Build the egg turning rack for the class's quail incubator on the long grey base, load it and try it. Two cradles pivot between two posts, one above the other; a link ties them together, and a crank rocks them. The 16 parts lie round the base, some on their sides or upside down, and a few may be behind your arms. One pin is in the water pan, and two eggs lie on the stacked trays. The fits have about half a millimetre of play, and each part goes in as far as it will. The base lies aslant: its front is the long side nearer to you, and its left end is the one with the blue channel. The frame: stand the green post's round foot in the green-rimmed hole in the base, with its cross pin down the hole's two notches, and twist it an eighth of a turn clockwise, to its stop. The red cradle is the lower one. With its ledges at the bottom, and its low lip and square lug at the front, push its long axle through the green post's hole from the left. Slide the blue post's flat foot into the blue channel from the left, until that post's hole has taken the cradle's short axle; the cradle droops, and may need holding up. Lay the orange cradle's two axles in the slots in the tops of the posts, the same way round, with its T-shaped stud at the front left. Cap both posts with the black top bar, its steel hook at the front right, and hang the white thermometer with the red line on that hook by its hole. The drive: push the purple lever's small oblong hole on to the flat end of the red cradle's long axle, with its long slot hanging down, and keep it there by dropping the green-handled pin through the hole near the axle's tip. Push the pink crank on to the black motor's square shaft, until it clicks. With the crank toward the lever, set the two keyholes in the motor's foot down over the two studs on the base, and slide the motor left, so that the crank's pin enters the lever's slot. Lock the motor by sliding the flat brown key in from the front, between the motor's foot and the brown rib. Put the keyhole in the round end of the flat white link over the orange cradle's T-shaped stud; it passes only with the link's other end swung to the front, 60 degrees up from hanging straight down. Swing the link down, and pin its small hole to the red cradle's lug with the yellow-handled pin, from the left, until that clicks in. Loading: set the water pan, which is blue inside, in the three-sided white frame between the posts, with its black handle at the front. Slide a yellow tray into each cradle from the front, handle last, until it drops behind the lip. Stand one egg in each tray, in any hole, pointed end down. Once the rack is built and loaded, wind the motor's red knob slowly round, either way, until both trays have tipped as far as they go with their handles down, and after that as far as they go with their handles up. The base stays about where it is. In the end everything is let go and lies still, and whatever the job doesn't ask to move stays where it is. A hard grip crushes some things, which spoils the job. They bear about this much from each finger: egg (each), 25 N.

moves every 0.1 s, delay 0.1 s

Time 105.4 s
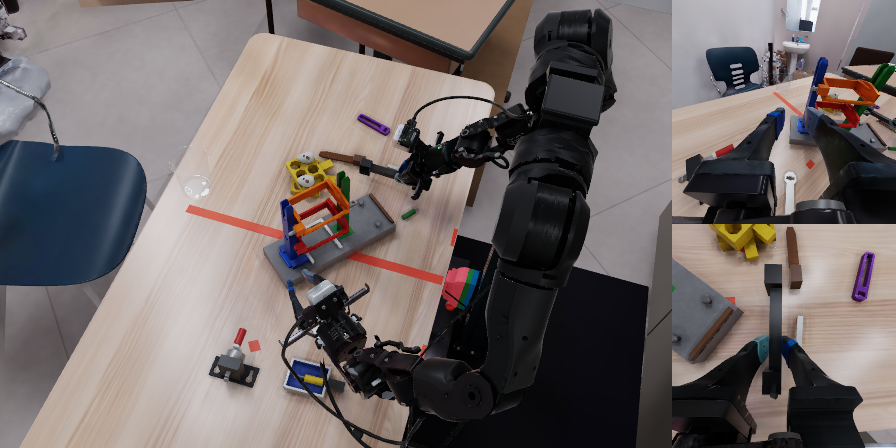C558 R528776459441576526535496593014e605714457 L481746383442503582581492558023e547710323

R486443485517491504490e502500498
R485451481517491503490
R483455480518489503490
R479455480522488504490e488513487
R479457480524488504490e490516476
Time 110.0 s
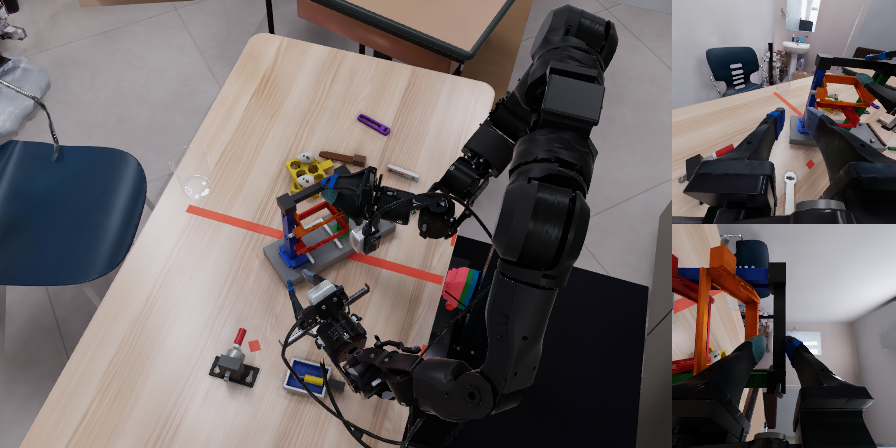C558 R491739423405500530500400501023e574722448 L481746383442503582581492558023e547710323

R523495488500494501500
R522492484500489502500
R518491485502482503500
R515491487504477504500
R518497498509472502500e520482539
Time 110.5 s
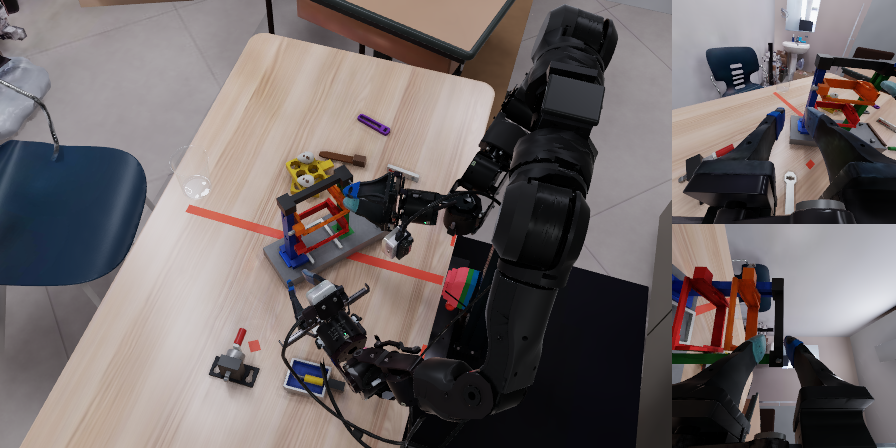C558 R502739417400499508500400498023e581718456 L481746383442503582581492558023e547710323

R522501505512467501500e523474545
R529511526516470496500
R532516538519472494500
R525516550521479492505
R521517554521485490505e518461524
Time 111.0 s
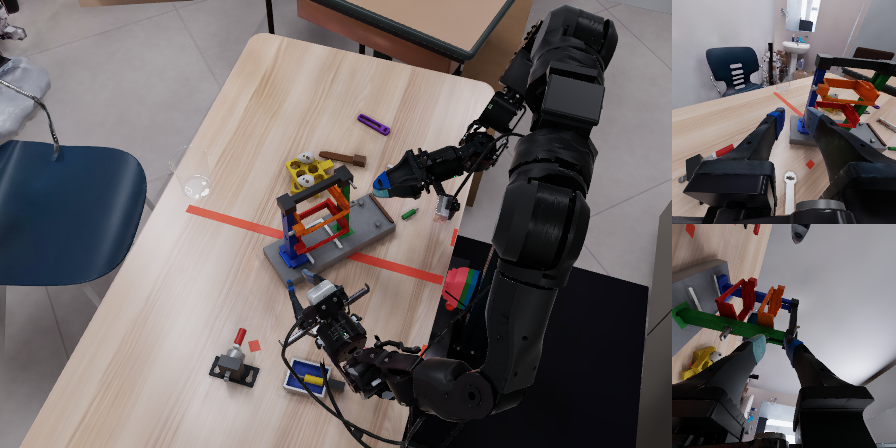C558 R516747430410516459498405469025e589703477 L481746383442503582581492558023e547710323

R513517557522493487506e517468515
R508520561523500484500
R502523558523504478505
R496524556524506475500
R494522551522503473505
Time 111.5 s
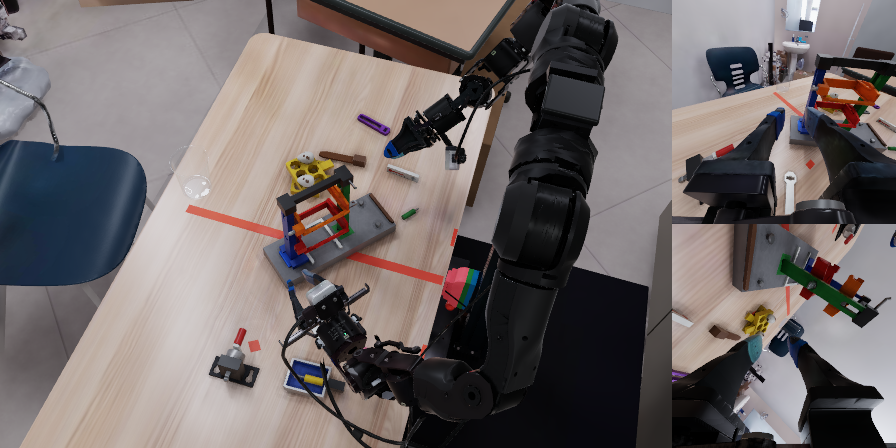C558 R521759457424558470469427438032e593690484 L481746383442503582581492558023e547710323

R496525548519501470500
R498524551518499470505
R501523551516496470500
R505522551515497473500
R505519546514498477500
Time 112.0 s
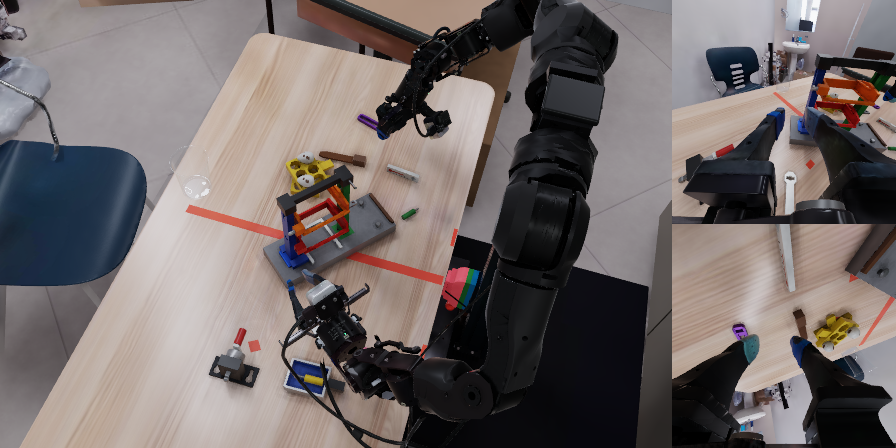C558 R523775486473596497442482420038e582693484 L481746383442503582581492558023e547710323

R504516531512499486500
R502513519509499494500
R502507508505499498500
R498501503
R497499500
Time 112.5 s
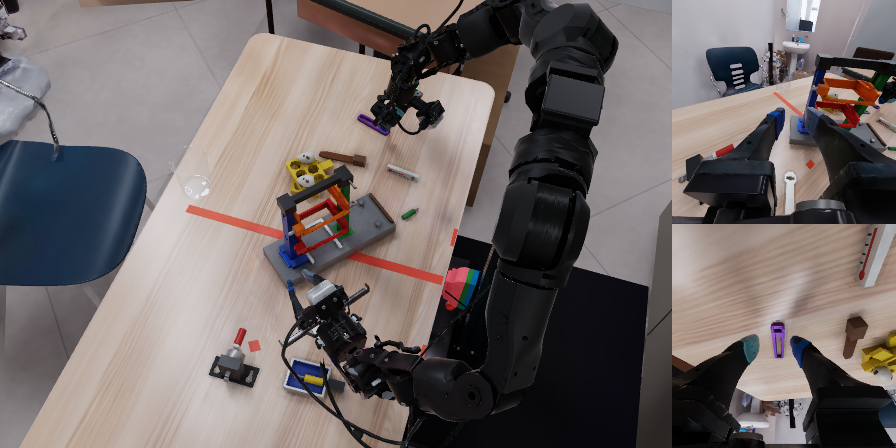C558 R525781494487599509441499419038e573696482 L481746383442503582581492558023e547710323

R498499500
R498499500
R498499500
R498499500
hold
hold
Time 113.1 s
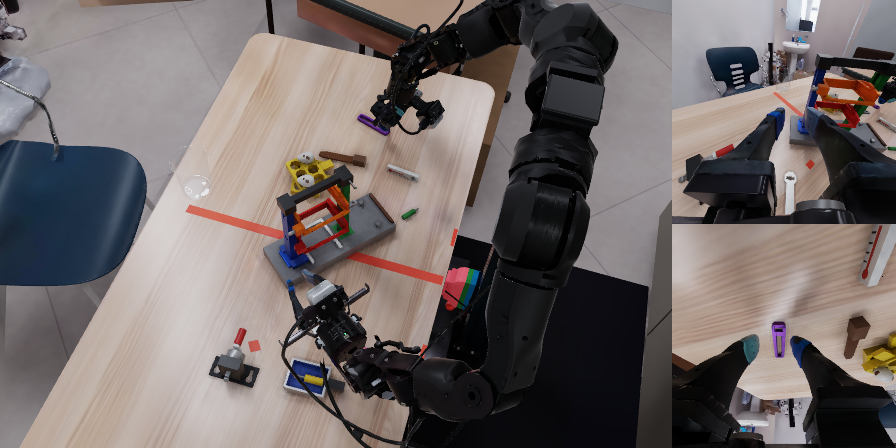C558 R525781495487599510441500419038e573697482 L481746383442503582581492558023e547710323

hold
R498505499
R497510499499500500500
R498513500
R500514504
R500513503
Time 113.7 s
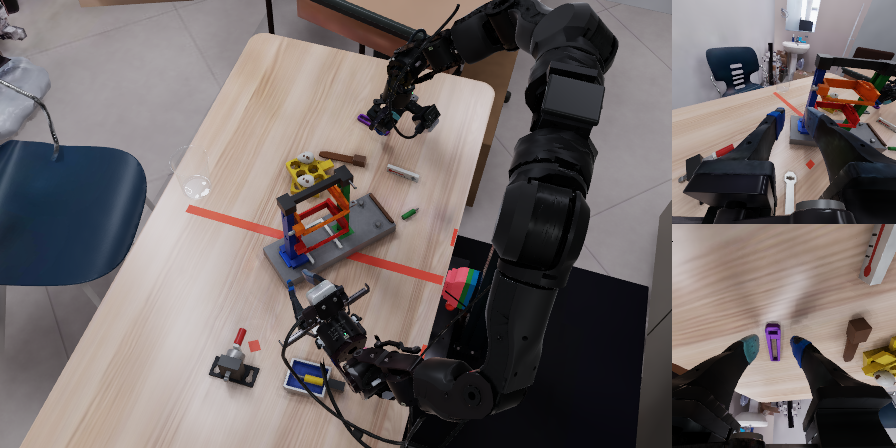C558 R523784495486599509442499419038e570699480 L481746383442503582581492558023e547710323

R502512502
R503508501500500499461
R504504501500500499461
R504502501500500499477
R504502500500500499481
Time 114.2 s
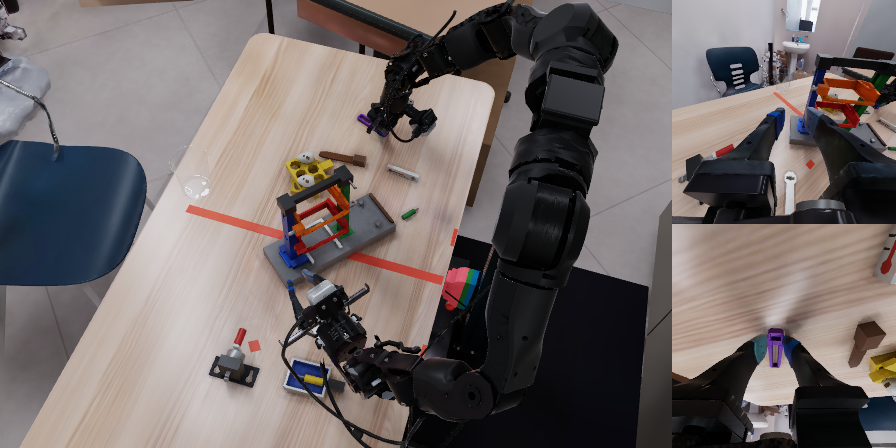C558 R522787495486599509441499419019e568701478 L481746383442503582581492558023e547710323

R504502501500500499482
R504502500500500499482
R504502501
R504502500
R504502500
R503502500
R503502500
R504502500
R504502501
R504502500
R502493500
R501484500
R498471486489509501490
R492461473479518503490
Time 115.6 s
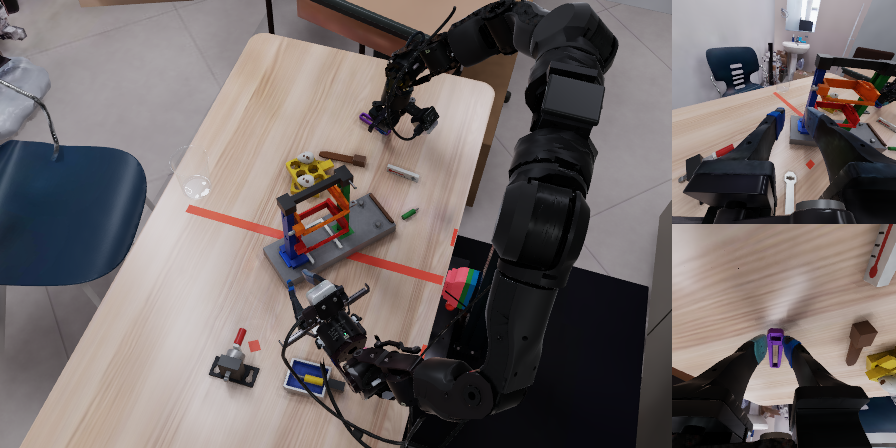C558 R524784493488599506439498421019e570699480 L481746383442503582581492558023e547710323

R489464466473522504490
R491472464470523503490
R495479466469524502490
R497483467469525501490
R497485468470525501490
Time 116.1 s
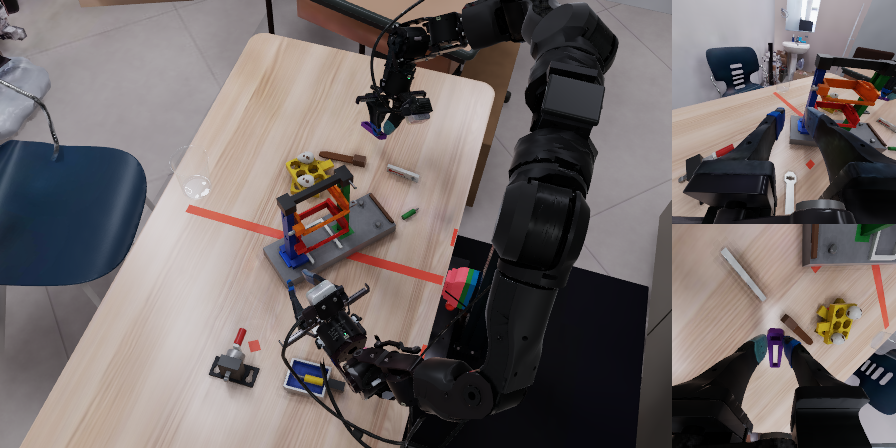C558 R519769476477590463415463463019e577696482 L481746383442503582581492558023e547710323

R496487467470525501490
R496489466470525501490
R495490464469524502490
R495492463468524502490
R495494462468524501490e515514488
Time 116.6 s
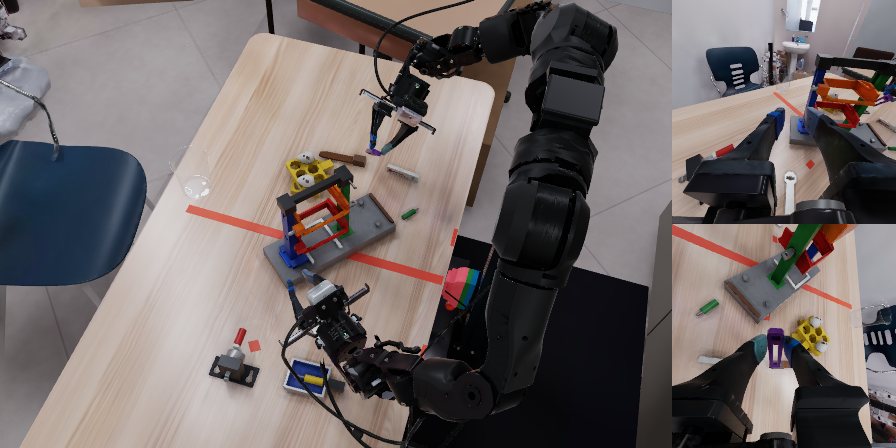C558 R516762459450559437414458528019e584702479 L481746383442503582581492558023e547710323

R494496463469524501490e514515485
R494498462470524501490
R494503462472522501490
R492504466475520502490
R493509475484513501490
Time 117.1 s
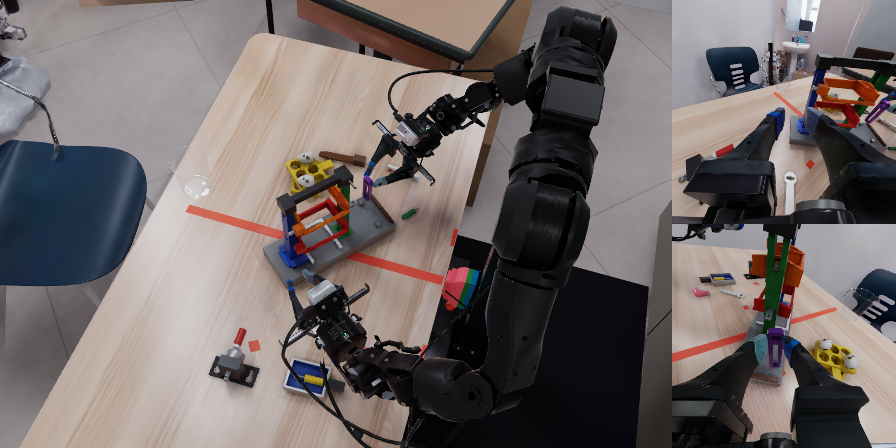C558 R512761439422523442438485577019e590711469 L481746383442503582581492558023e547710323

R495512482491506500490
R496507493497503500490
R497502500
R498499502
R498499501
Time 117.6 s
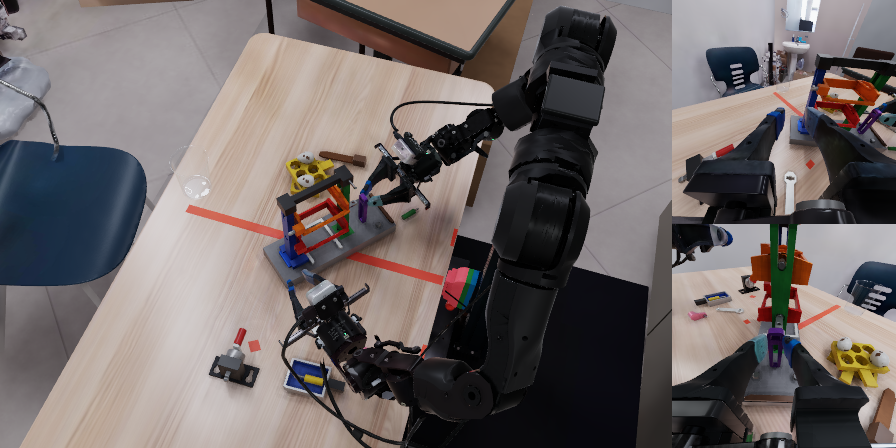C558 R510764433417517447445495584019e589716462 L481746383442503582581492558023e547710323

R499499501
R499499501
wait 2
R496500500
R494500499
R494500498
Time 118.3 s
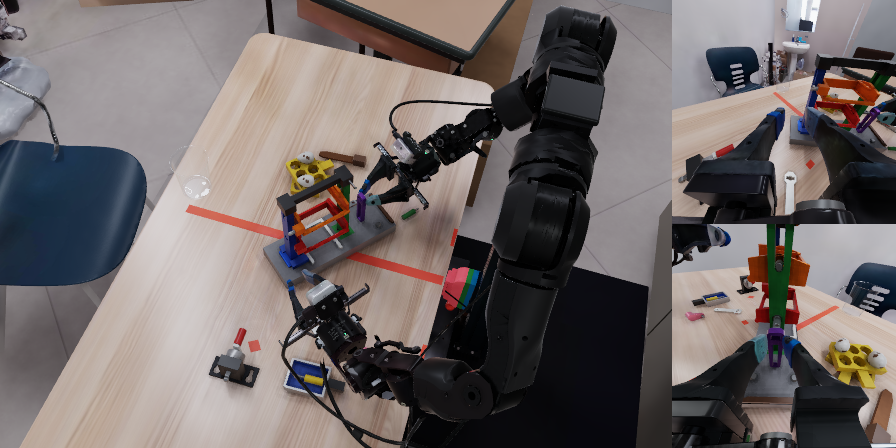C558 R508764433416516448446494584019e589717462 L481746383442503582581492558023e547710323

R498501498
hold
R501501499
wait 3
R501501497
R501501496500499499490
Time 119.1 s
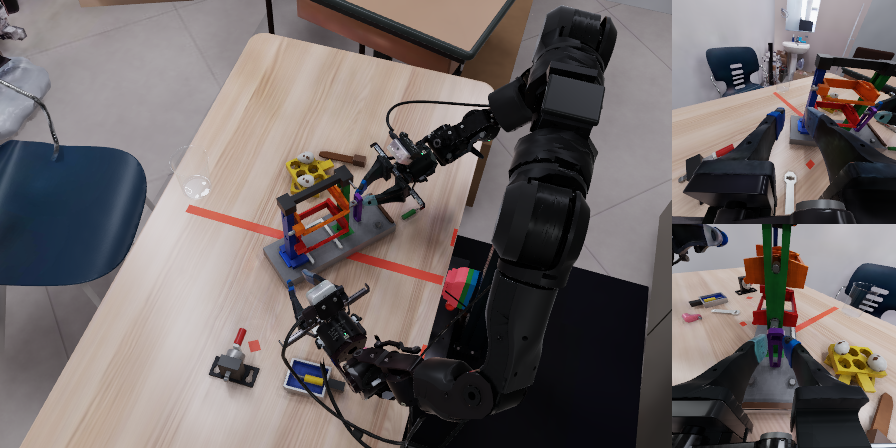C558 R508764433416516448446494584019e588717461 L481746383442503582581492558023e547710323

R501501497
hold
hold
hold
R499499498
R496499497
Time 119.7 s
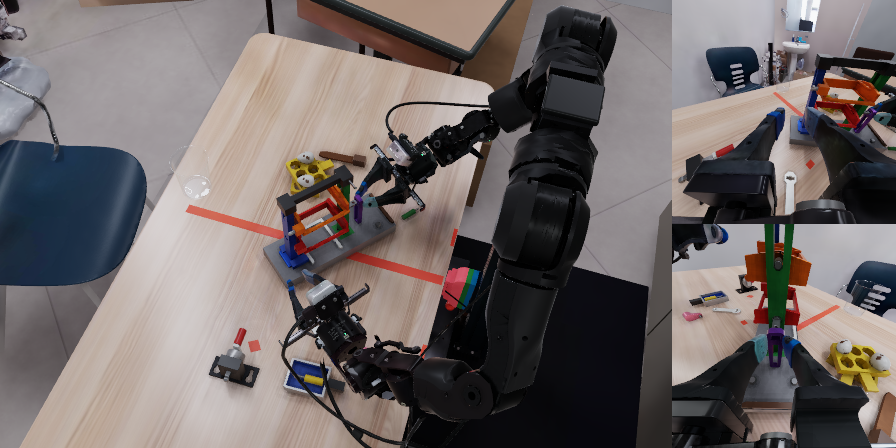C558 R508765433417518447446494584019e588717461 L481746383442503582581492558023e547710323

R494499496
R492499496
R495499497
R495499497
R494500496
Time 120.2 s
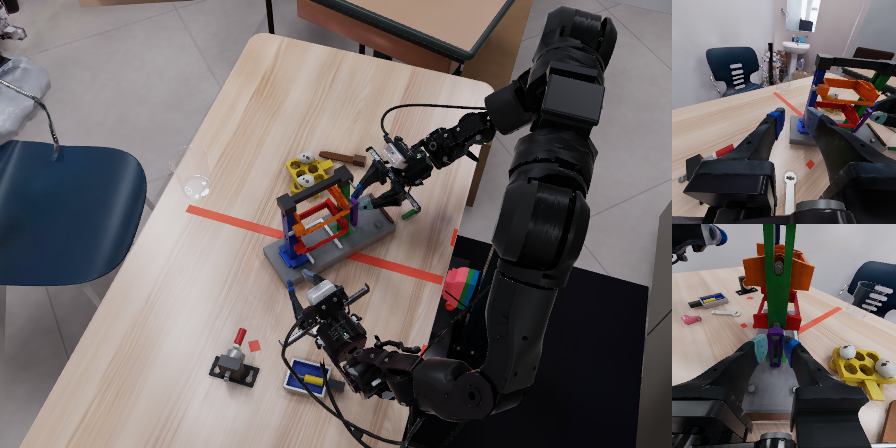C558 R505764431417517447446494584019e586718460 L481746383442503582581492558023e547710323

R495499497
R495500498
R494500497
R495499497
R498499499
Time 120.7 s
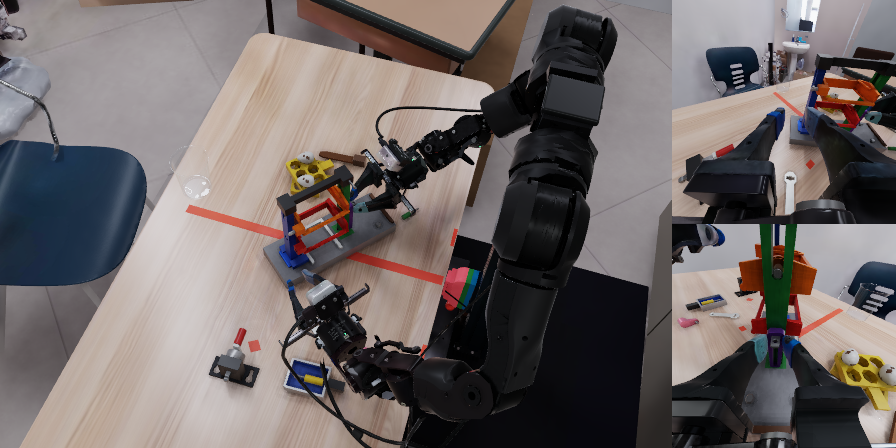C558 R503764429417517447446495584019e585718459 L481746383442503582581492558023e547710323

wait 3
R499500500500500500514
R500500500500500500510
R509498506500500500507
R519496514
R525505519506500491500
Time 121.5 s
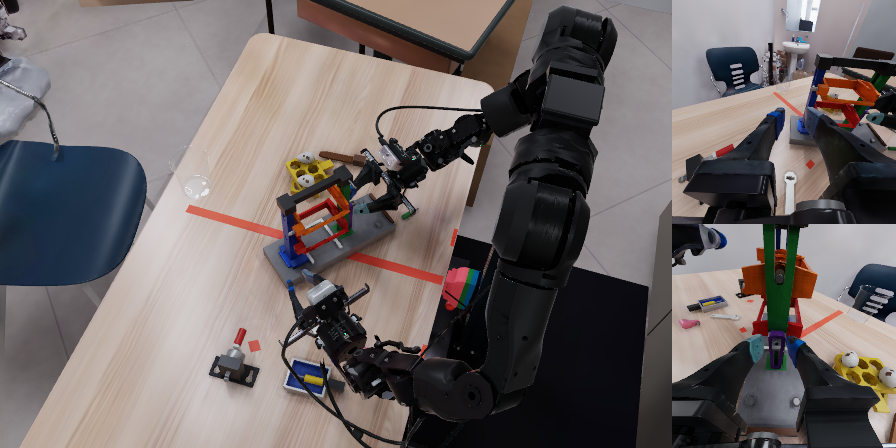C558 R506763431417517446445494583028e587717461 L481746383442503582581492558023e547710323

R524513521511501482500
R523512516514500478500
R523512511515500475500
R523510506516499475500
R523509505516499475500
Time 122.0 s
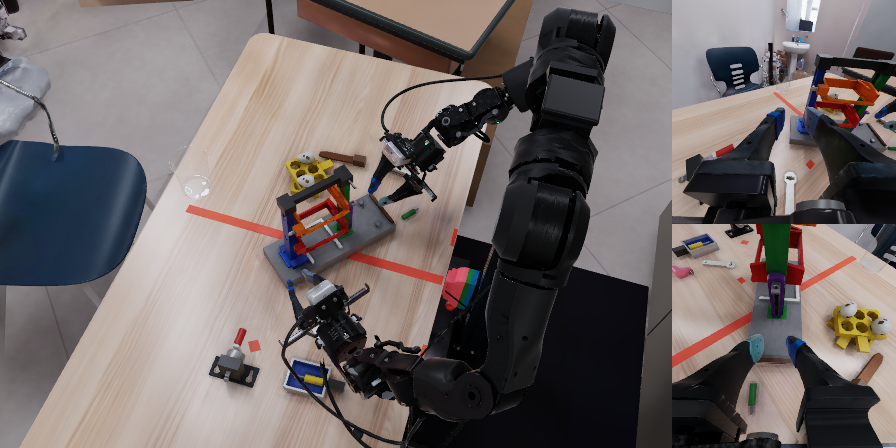C558 R518772438434562457443496582028e594711468 L481746383442503582581492558023e547710323

R521508504516500475500
R520508503516500475500
R518506503516499476500
R519508501516499475500
R516508499516500476500
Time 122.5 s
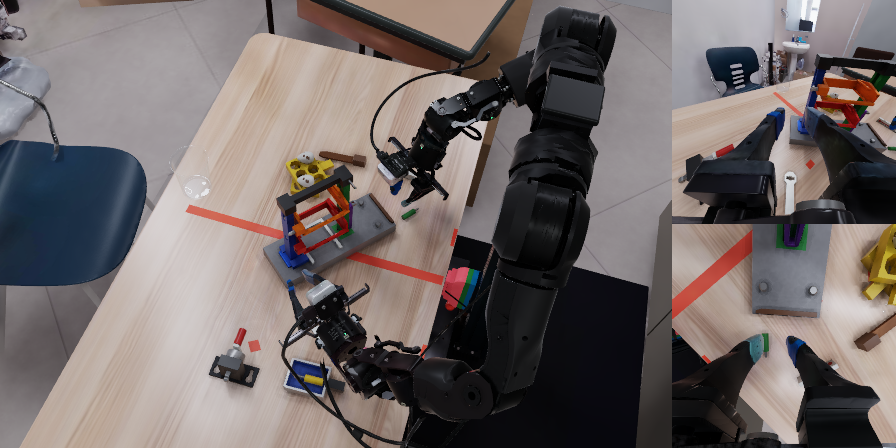C558 R530777442474595483441498581028e591711468 L481746383442503582581492558023e547710323

R514507498515500477500
R507505497510500484500
R502504496506501490500
R501503498503501495500
hold
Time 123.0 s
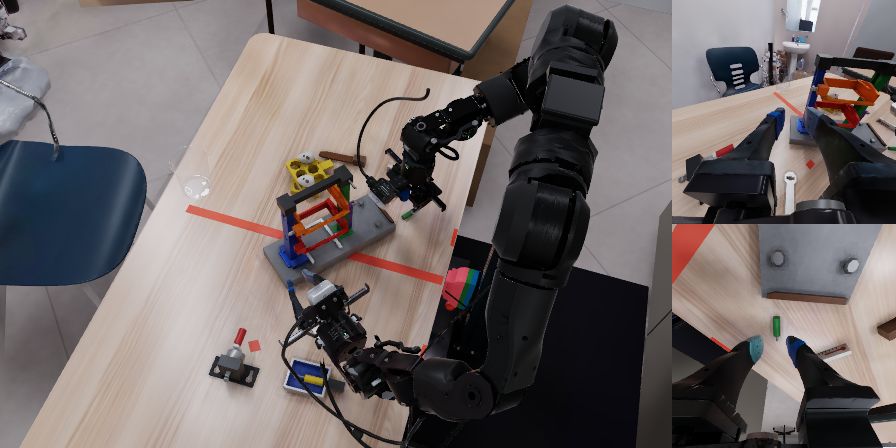C558 R533779439499600498440500580028e582716463 L481746383442503582581492558023e547710323

R502501502
R502501502
R502501502
R501501502
hold
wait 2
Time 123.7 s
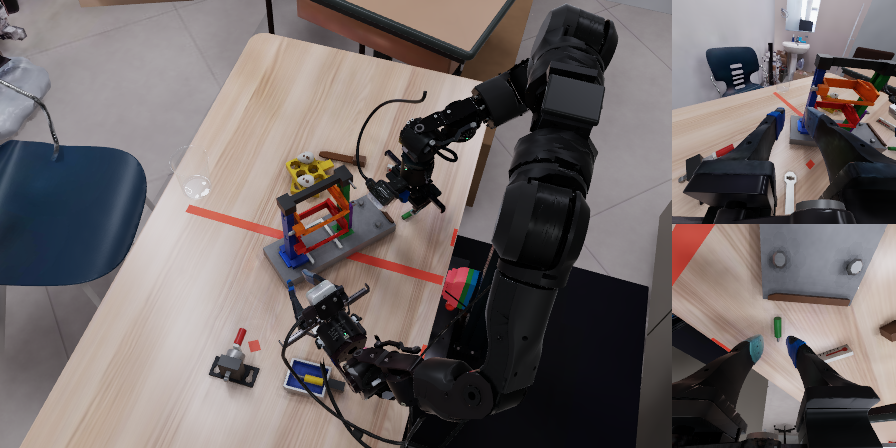C558 R533780440499600499441500581028e581717463 L481746383442503582581492558023e547710323

hold
R500507501
R500515501
R500519500
R500518498
R500511499500499500472
R500503499500499500472
